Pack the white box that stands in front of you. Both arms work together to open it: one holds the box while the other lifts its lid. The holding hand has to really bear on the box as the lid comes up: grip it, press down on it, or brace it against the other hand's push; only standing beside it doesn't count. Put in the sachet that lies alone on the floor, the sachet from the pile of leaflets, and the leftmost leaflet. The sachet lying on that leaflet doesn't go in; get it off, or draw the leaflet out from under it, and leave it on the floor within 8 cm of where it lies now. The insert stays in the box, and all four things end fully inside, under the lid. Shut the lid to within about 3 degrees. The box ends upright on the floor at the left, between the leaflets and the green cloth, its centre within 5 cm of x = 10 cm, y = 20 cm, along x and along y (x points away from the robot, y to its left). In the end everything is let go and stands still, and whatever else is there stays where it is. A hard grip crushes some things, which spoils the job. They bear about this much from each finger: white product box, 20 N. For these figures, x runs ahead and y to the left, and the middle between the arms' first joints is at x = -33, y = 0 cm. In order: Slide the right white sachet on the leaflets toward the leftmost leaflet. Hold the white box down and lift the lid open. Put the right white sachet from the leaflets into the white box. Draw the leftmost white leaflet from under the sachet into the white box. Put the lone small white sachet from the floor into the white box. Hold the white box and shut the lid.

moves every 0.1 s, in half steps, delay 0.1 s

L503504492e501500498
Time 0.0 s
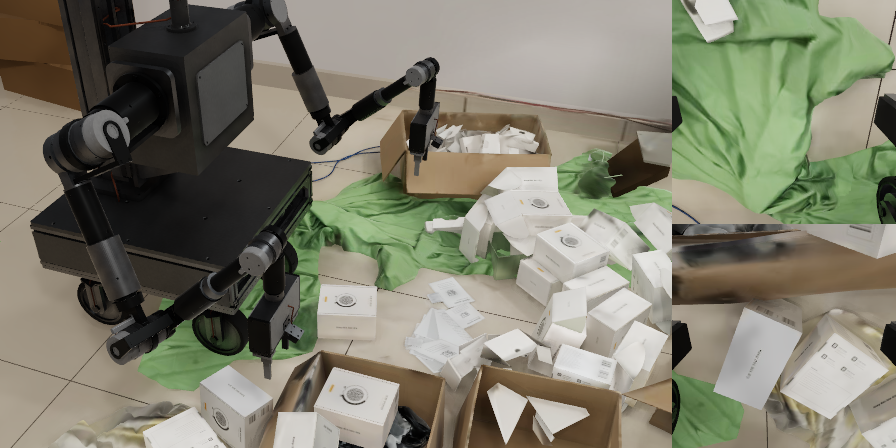C535 R470776528498600500466499406082e409763540 L563774719499600501464500407082e503756747

L509514472498504499500e501500496
L519526443496510495500e503498492
L525538416496516492500e503498488
L526548392494520491500e505496484
L523556371492522490500e508494481
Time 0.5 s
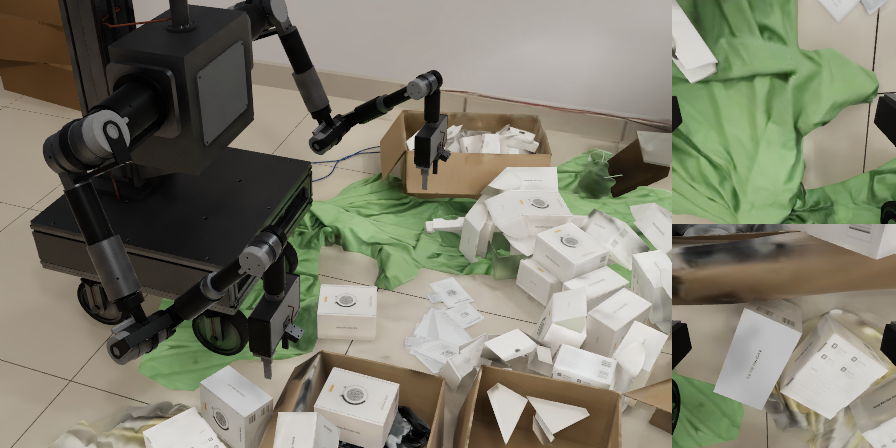C535 R470776528498600500466499406082e409763540 L570782701506600497453501412082e505755745

L515566357491526489500e508494477
L502574348491528489500e508494477
L487580345491528489500e509492475
L474584346489528491500e508492474
L463586353489528491500e507492471
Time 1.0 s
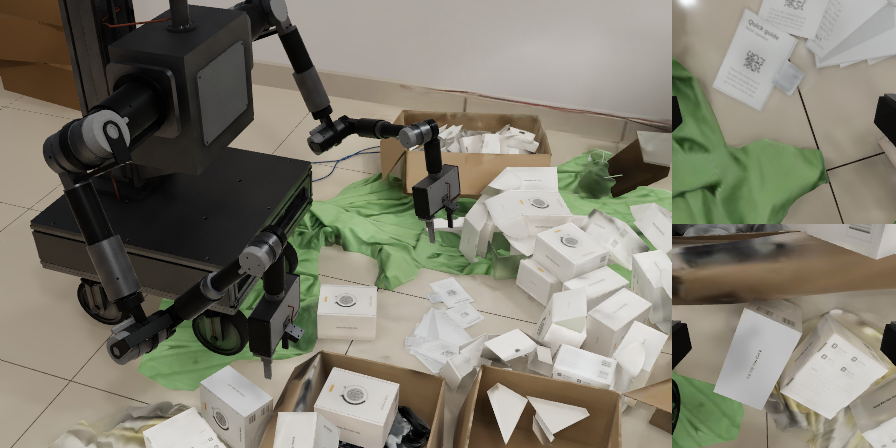C535 R470776528498600500466499406082e409763540 L572801659517597484431500427082e507753739

L453586364489528491500e506492473
L447584381489526491500e505492474
L445580399490524493500e504494476
L444572418492522494500e503494478
L452560435492518494500e500494481
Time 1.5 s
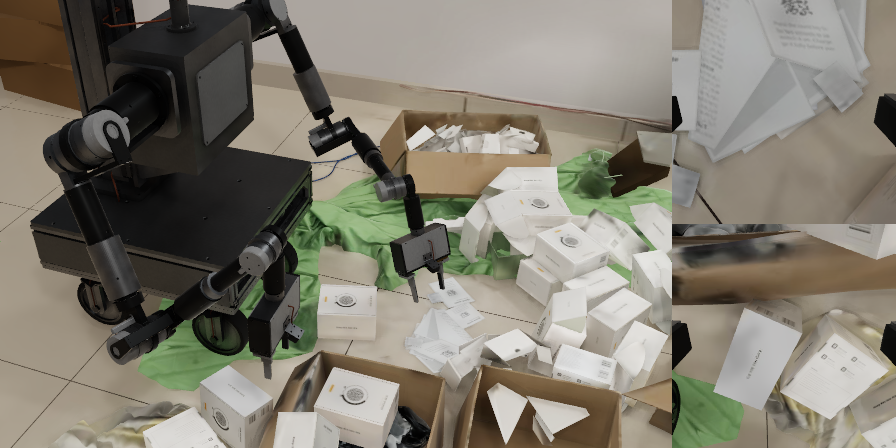C535 R470776528498600500466499406082e409763540 L559823627521593469415501447082e509751733

L458550451494514498500e501496484
L469538467496508499500e500496486
L480520482498504499500e498500492
L489508495e498500496
L494502498
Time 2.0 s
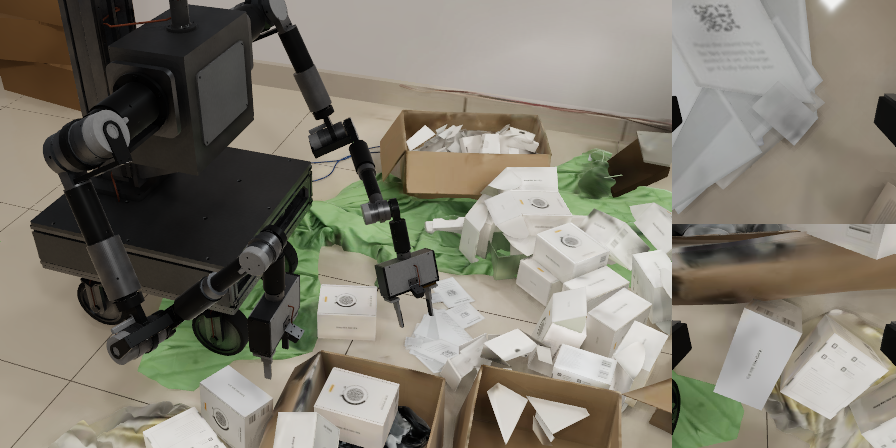C535 R470776528498600500466499406082e409763540 L553831619520591464411502455082e510750730

L496502499
L496502499
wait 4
R507502504501498498500e500500500
R526510522501494496500e503500502
R551518546501488491500e504500505
R570526572502482487500e507502507
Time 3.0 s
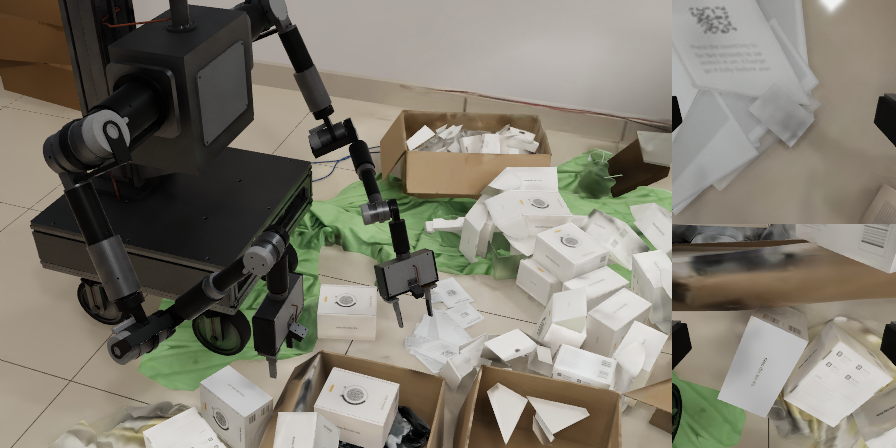C535 R474778531501600500469500405082e410763540 L553831619520591464411502455082e510750730

R581534602505478484500e509502508
R585540633511474483500e510502507
R578544657518474483500e510500507
R562548682522476485500e512502508
R539550696525480490500e512500508
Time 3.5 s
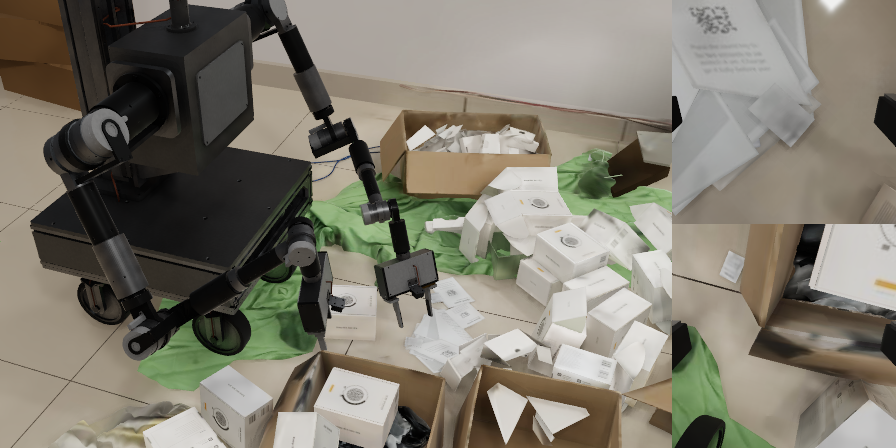C535 R497788566517598513491515402082e412763542 L553831619520591464411502455082e510750730

R515552702531482497500e513500506
R492552698532486502500e512498503
R470550687532492506500e511498502
R459546667529496510500e511498502
R449544643526498515500e512498500
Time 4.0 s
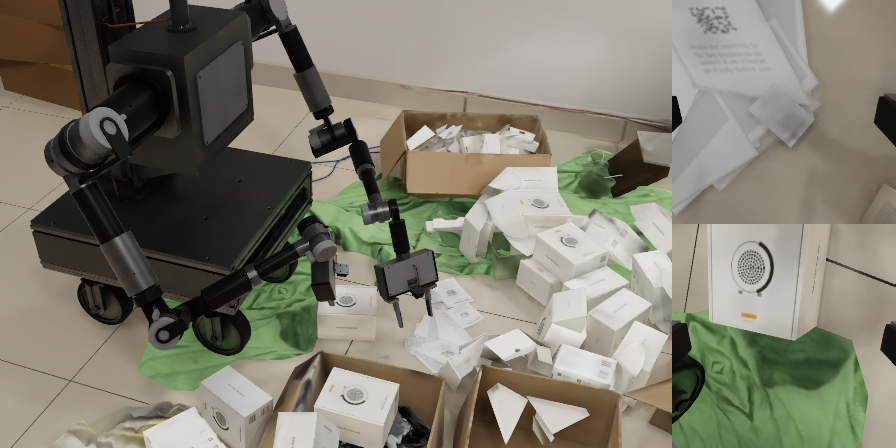C535 R496802624514587546501547412082e415763543 L553831619520591464411502455082e510750730

R448538615522500514500e510498499
R455532586516500513500e507498500
R466524559511502512500e507498500
R481514533507502507500e504498498
R492506509e501500498
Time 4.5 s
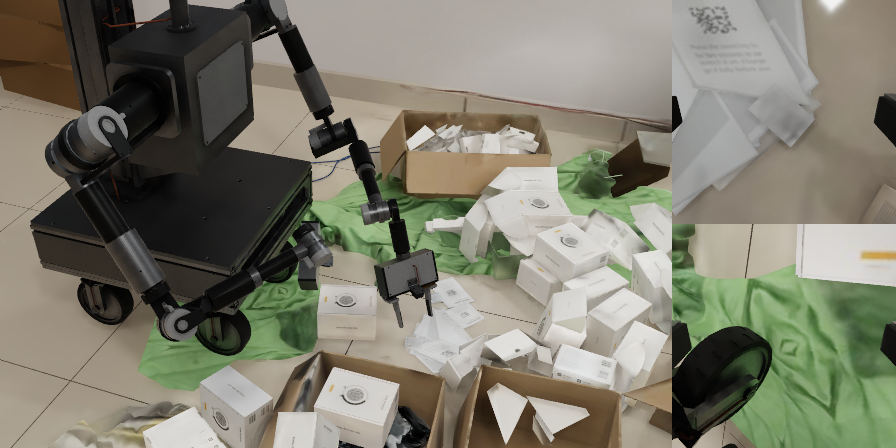C535 R486809645505581559494559419082e417763543 L553831619520591464411502455082e510750730

hold
hold
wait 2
R502530508e497502508
R501600524e491510521
R492652526e486514532
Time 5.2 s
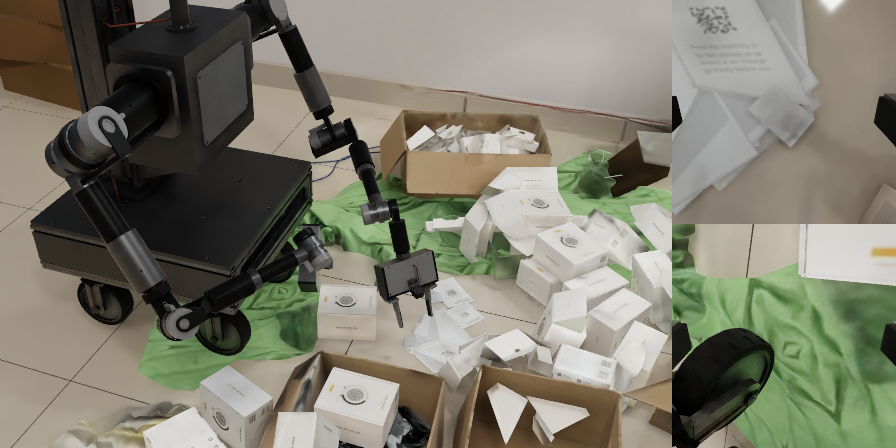C535 R487819649506580560494560420082e416763544 L553831619520591464411502455082e510750730

R486626514e488512526
R489556502e495504511
R496508502
hold
hold
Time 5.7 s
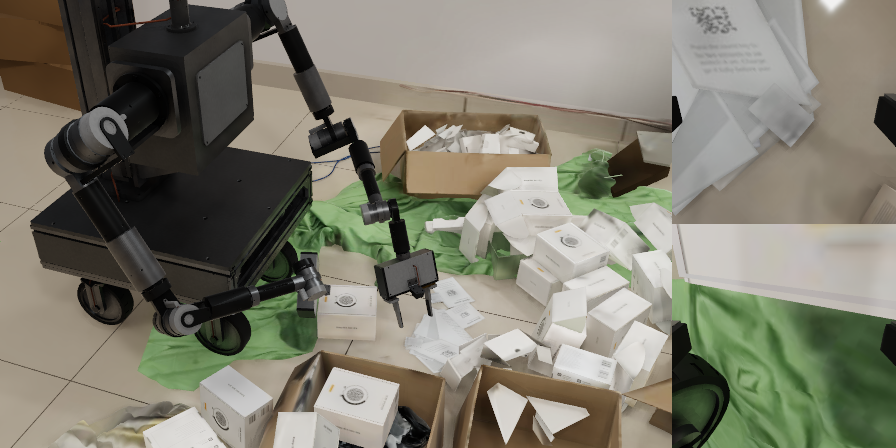C535 R485836650504581559494559420082e414765548 L553831619520591464411502455082e510750730

hold
Le500500500
L499506502499504502500e502500501
L496512502499508504500e502500501
L493516503499512504500e501500498
L493518503499516504500e500500500
L491520503499516504500e501498498
L489522502498518506500e503498499
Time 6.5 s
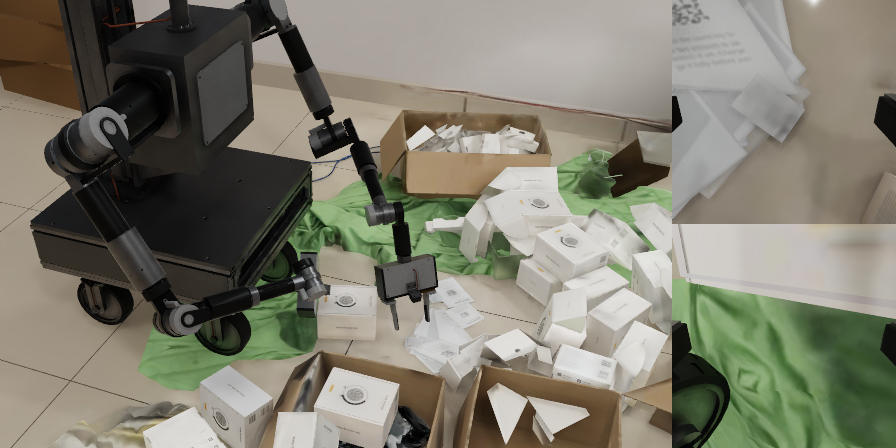C535 R485836650504581559494559420082e414765548 L550836619511592462406497466082e510750730

L489524502496522507500e503498499
L492522502494522506500e502500501
L492520502492520504500e502500501
L493518500489520505500e501500503
L494518501488520504500e502498501
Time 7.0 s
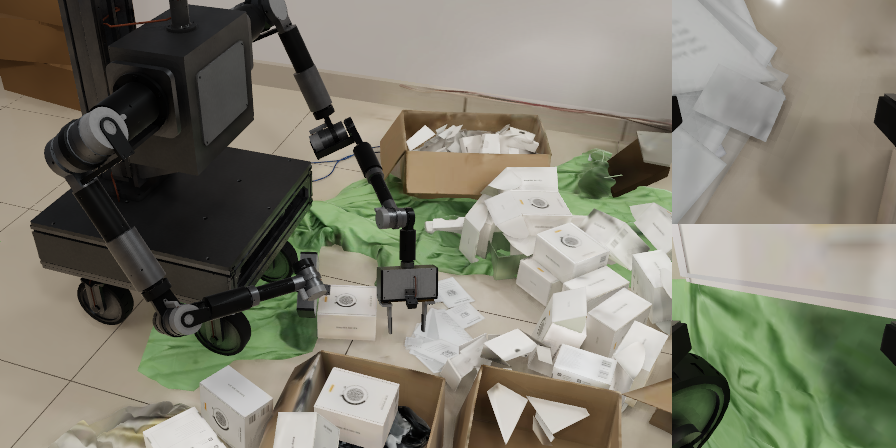C535 R485836650504581559494559420082e414765548 L547841619498590456401491486082e510749730

L498516499487518501500e502498501
L499514497486518500500e501498498
L502510497484516499500e503498499
L507508497485514497500e503498499
L511508498486512496500e501498498
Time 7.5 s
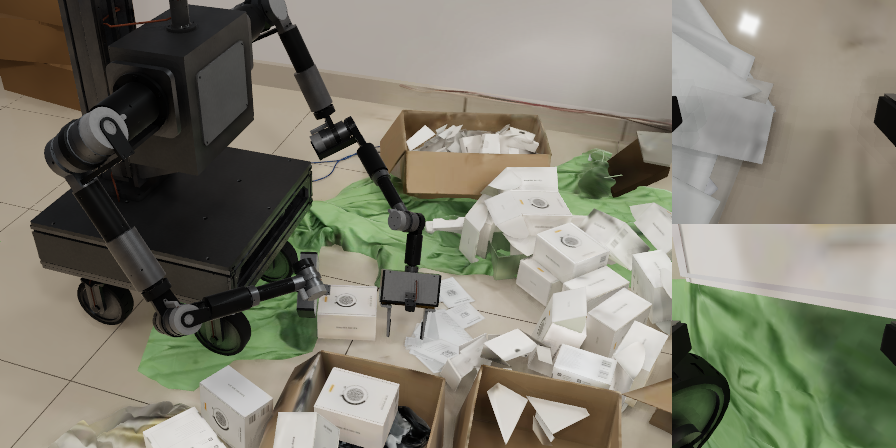C535 R485836650504581559494559420082e414765548 L546845618489583445401490505082e510749730

L512506496484510495500e501498498
L511504498486508496500e502498501
L513504499489506495500e502498501
L513502499488504492500e502500501
L513502499490502493500e501500503
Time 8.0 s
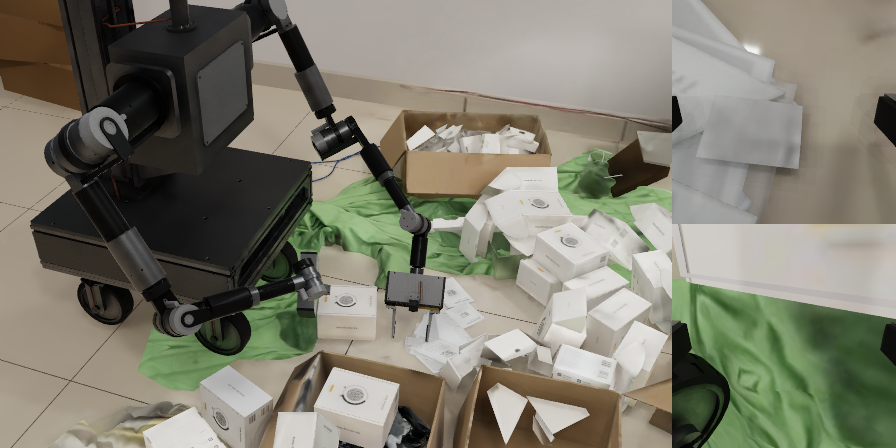C535 R485836650504581559494559420082e414765548 L550846617489575434401498515082e511749730

L510502499493502496500e499498497
L507502500495502497500e499500497
L504502501e499500497
Le501500498
hold
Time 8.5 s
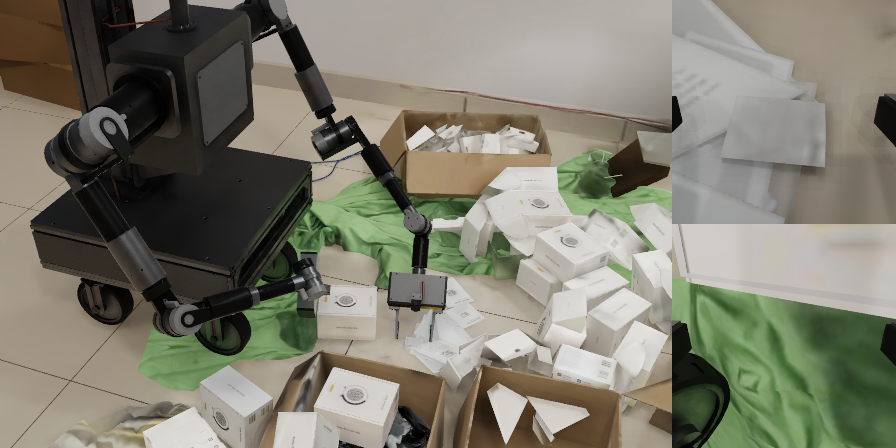C535 R485836650504581559494559420082e414765548 L552847618490572432401501516082e511749730

hold
hold
hold
L500502500500500500480
L501504498500500500480
L501502498500500500494
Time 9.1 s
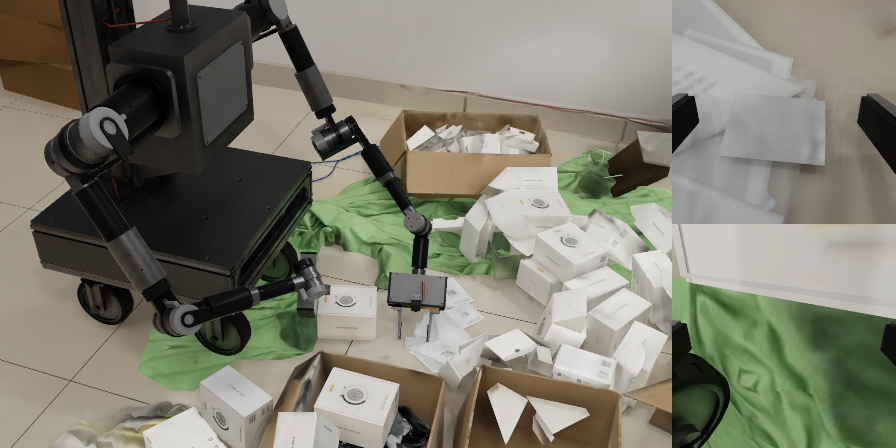C535 R485836650504581559494559420082e414765548 L552847618490572432401501516066e511749730

L501502498
L501506498
L499504497
L501504498
L501504498
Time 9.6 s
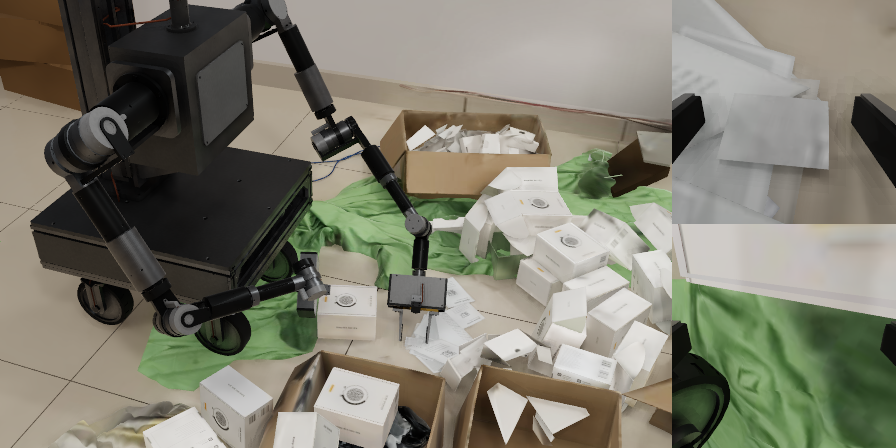C535 R485836650504581559494559420082e414765548 L552848618490572432401501516062e511748728

L501504498
hold
hold
hold
hold
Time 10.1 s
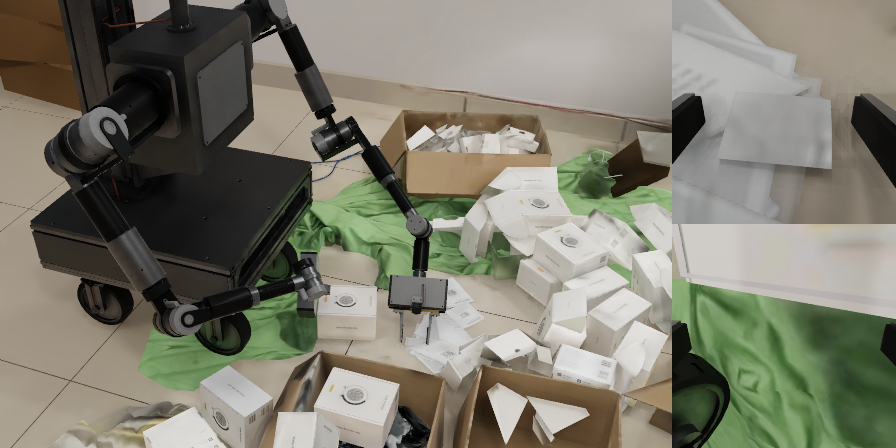C535 R485836650504581559494559420082e414765548 L552849617490572432401501516062e511748727

hold
L500502500
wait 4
R500500500500500500495 L500502500500500500495
R500500500500500500495 L500502500500500500495
R500500500500500500492e483508518 L500500500500500500492
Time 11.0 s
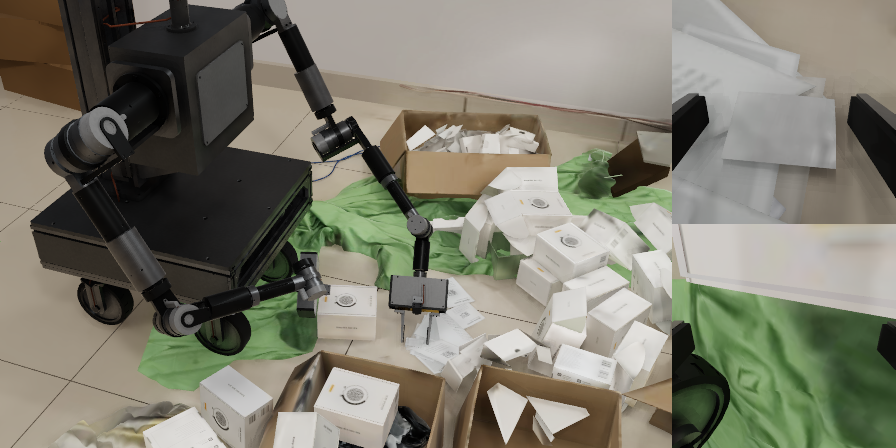C535 R485836650504581559494559420079e414765548 L553849617490572432401502516059e511747726

R500500500500500500492e485508519 L500500500500500500492
R502500501500502500492 L498500499500500500492
R501502498498500499492 L498500499500500500492
R500500500500498500492 L500500500500500500492
R500500500500500500492 L500500500500500500492
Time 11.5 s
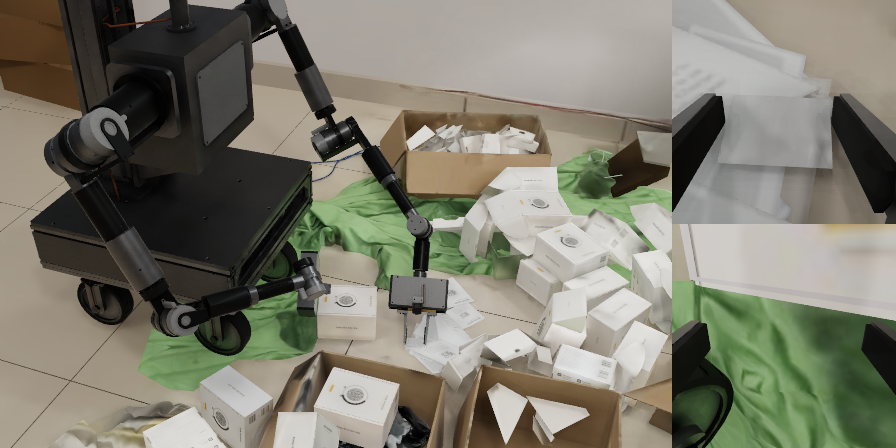C535 R485835651505581559494559420062e413766550 L553848617490572431401502516042e511747726

R501500498500500500492 L500500500500500500492
R500500500500500500492 L500500500500500500492
R500500500500500500492 L500500500500500500492
R497500501500500500492 L500500500500500500495
R500500500500500500492 L500500500500500500495
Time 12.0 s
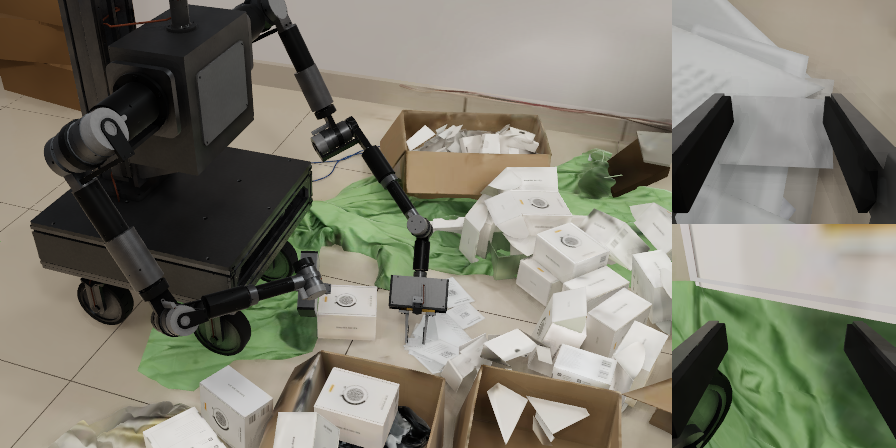C535 R485836650505581559494559420049e413766550 L553848617490572431401502516038e511747726

R501502498500500500492 L500500500500500500506
R503500499500500500492
R500500500500500500492
R500500500500500500492
R498500499500500500492
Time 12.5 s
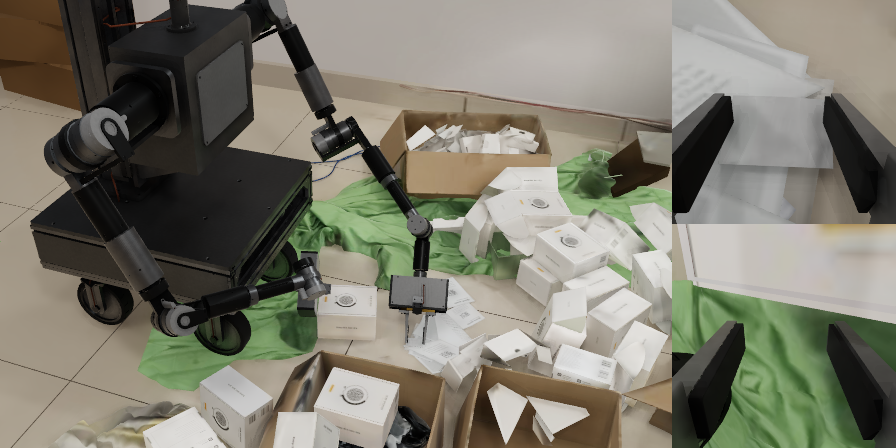C535 R485836650505581559494559420034e413766550 L553848617490572431401502516038e511747726

R500500500500500500492
R500502500500500500492
R502500501500500500492
R500500500500500500492
R500500500500500500492
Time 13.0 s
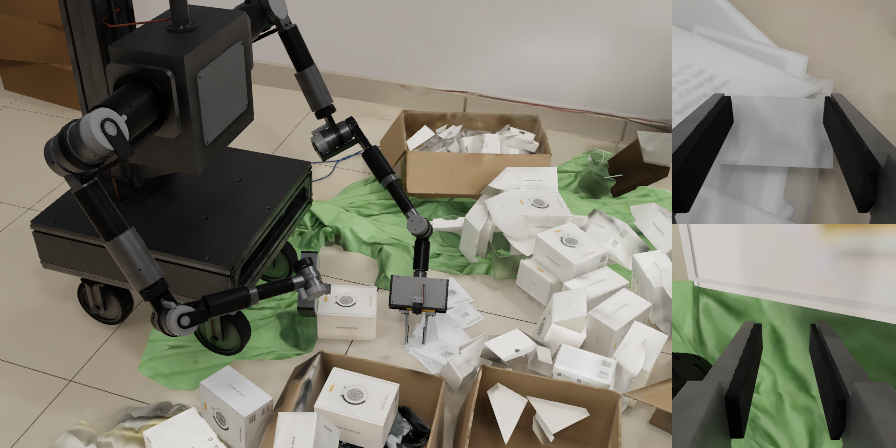C535 R485836650505581559494559420018e413766550 L553848617490572431401502516038e511747726

R498500499500500500493
R500500500500500500494
R500500500500500500495
R500500500500500500495
hold
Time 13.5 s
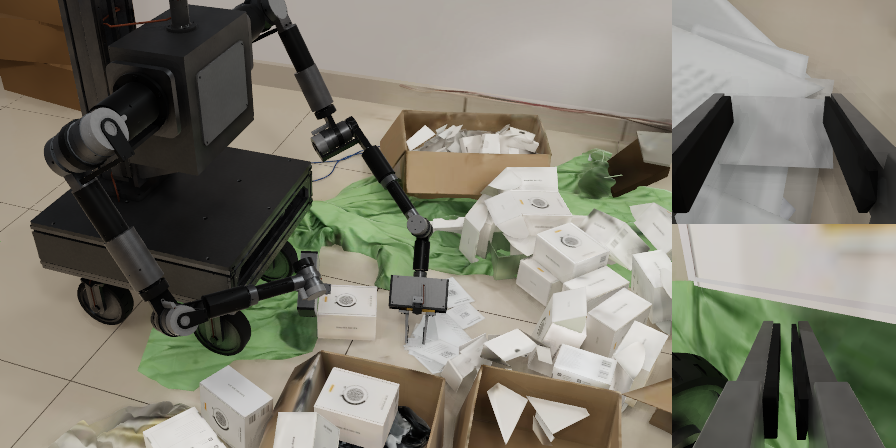C535 R485836650505581559494559420002e413766550 L553848617490572431401502516038e511748727

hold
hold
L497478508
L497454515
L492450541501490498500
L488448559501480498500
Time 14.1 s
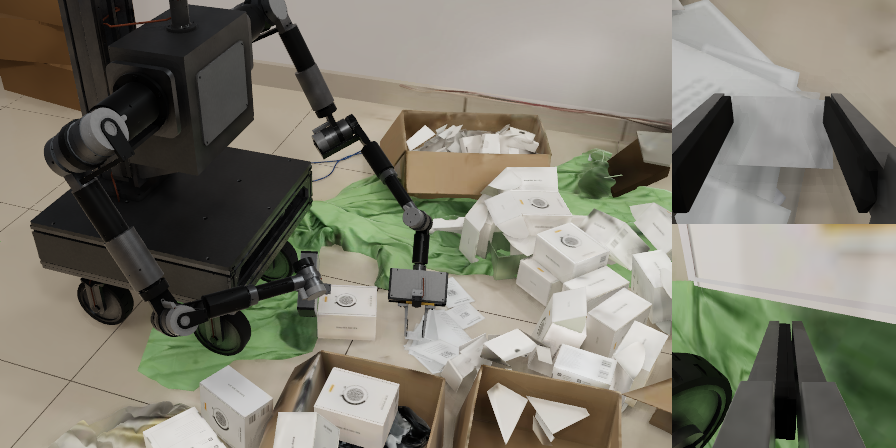C535 R485836650505581559494559420000e413766550 L553839619493572431401501511035e510751739

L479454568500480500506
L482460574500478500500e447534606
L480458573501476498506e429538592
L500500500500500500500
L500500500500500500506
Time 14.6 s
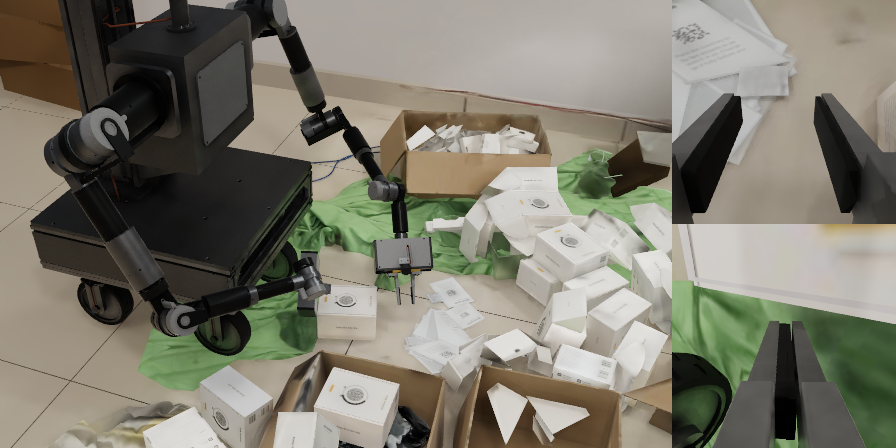C535 R485836650505581559494559420000e413766550 L548833634502573431400501497030e502757763

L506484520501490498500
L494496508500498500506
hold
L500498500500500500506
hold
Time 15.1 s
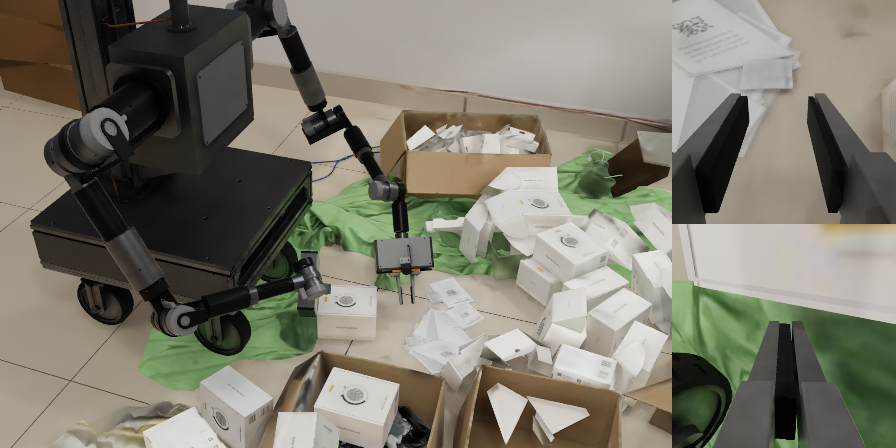C535 R485836650505581559494559420000e413766550 L548830635506573431400501493022e503756764

L500500500500500500506e492506497
Le492506497
L501498498499500502506
L500500500
L500500500500500500506
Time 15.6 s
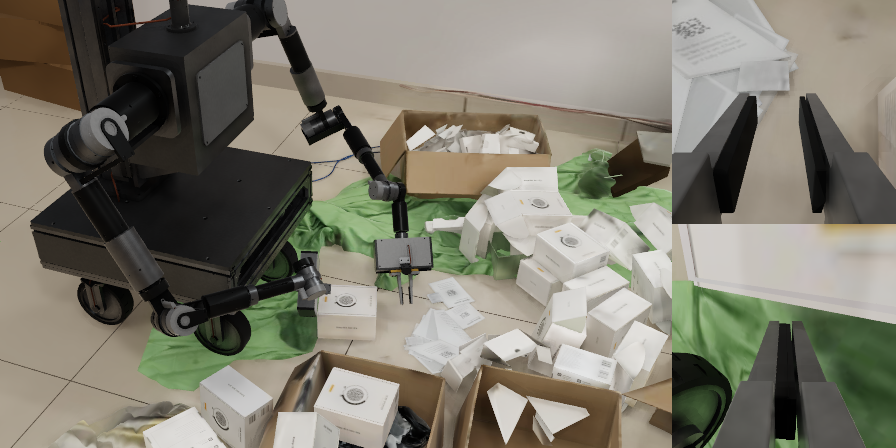C535 R485836650505581559494559420000e413766550 L548830635505572431400501493017e503757764

hold
L500500500500500500506
hold
L498500499500500500506
hold
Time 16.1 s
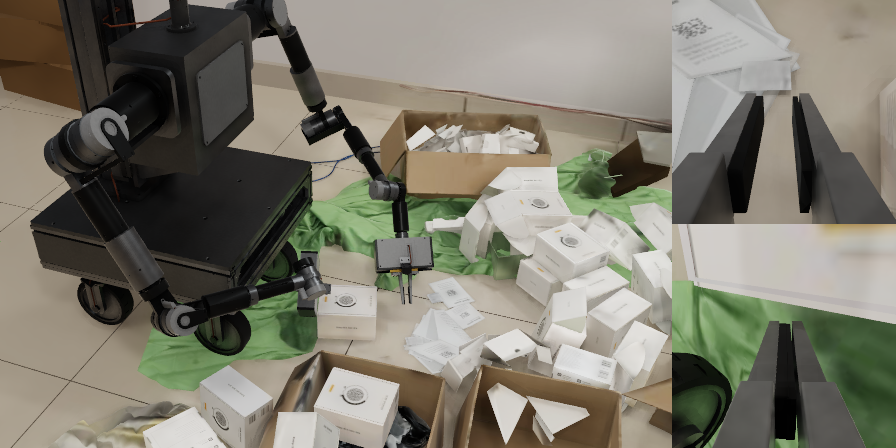C535 R485836650505581559494559420000e413766550 L548830635505573431400501493010e503757764

L500500500500500500506
hold
L500500500500500500506
hold
L500500500500500500506
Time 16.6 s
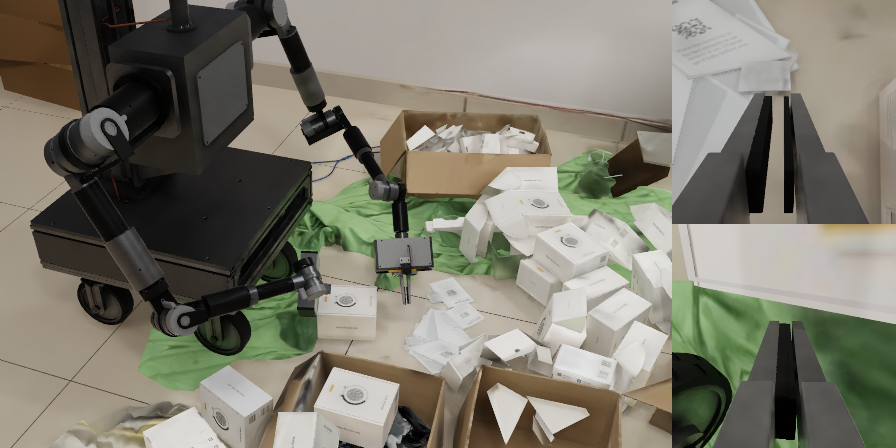C535 R485836650505581559494559420000e413766550 L548830635505573431400501493004e502757764

hold
L500500500500500500506
hold
L500500500500500500506
hold
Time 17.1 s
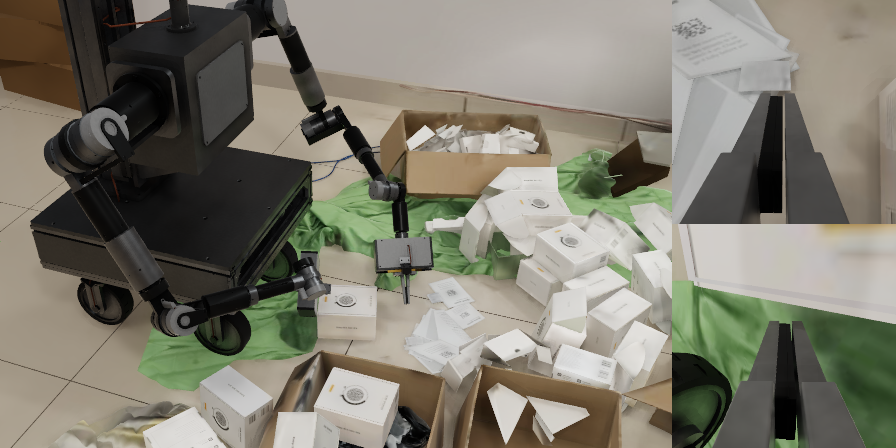C535 R485836650505581559494559420000e413766550 L548830635505573431400501493000e503757763

L503508492500500500540
L505516484500500500540
L506520480500500500537
L506518480500500500522
L504518479
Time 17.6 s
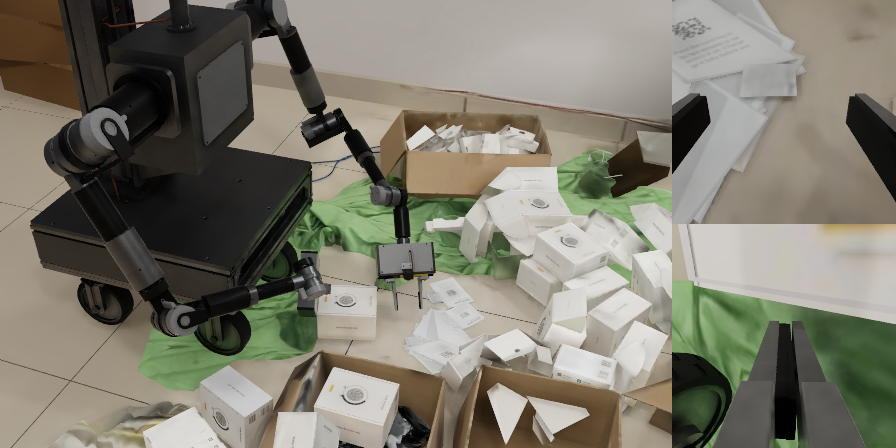C535 R485836650505581559494559420000e413766550 L550833632506572431400501493060e503757759

L506518480
L506518480e493506471
L505516482e491506470
L502508487
L502508489
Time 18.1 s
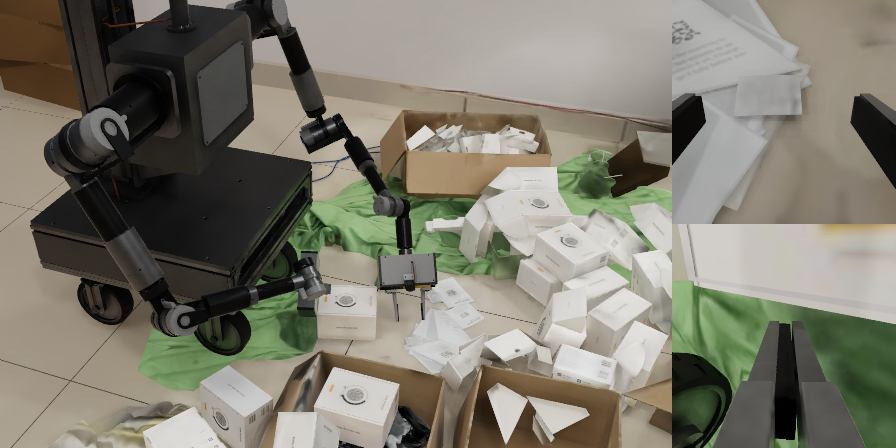C535 R485836650505581559494559420000e413766550 L550838627505573431400501494062e502758752

L504512486
L504512486
L503510488
L502510489
L504510491
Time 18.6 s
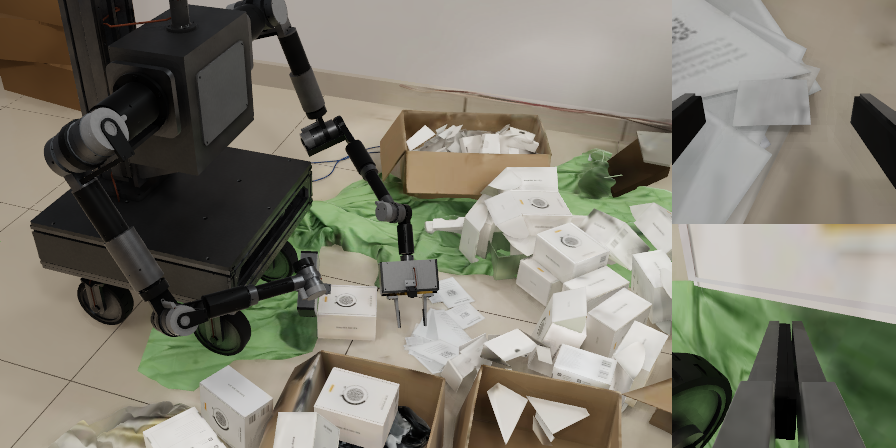C535 R485836650505581559494559420000e413766550 L552841624505573431400501493062e503757747

L504508491
L502506489
L503506492
L502506494
L502506494
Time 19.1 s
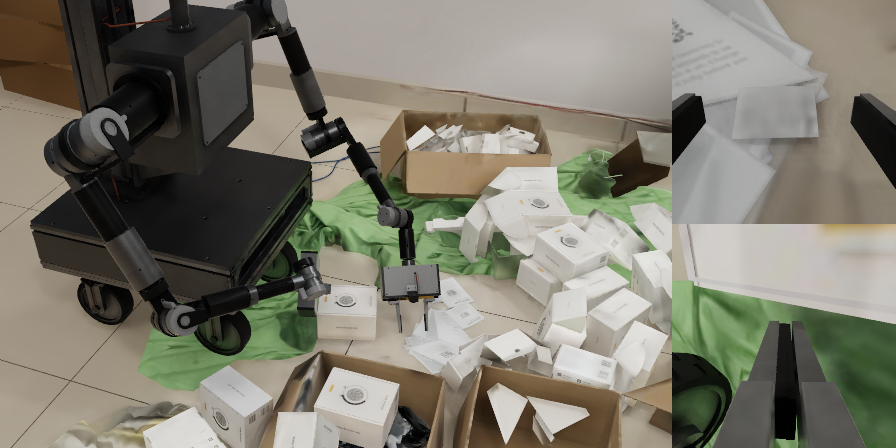C535 R485836650505581559494559420000e413766550 L552843622505573431400501493062e503757744

L502504494
L502504494
L501504496
L501502496
L502502497
